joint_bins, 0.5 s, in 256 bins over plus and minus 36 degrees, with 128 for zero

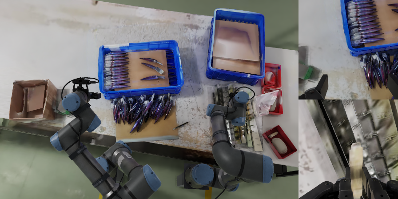R joints -99 -94 -123 -53 90 7, 419 -504 103, 0 0 -100, -29 -96 -1, 19. L joints -44 -53 -109 -84 70 40, 375 366 450, 52 3 -86, 2 -100 -2, 88. Camera -122 2 1629, 38 2 -93, 6 -100 0

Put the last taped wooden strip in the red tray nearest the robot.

41 80 190 113 127 136 0 128 128 128 128 128 128 255
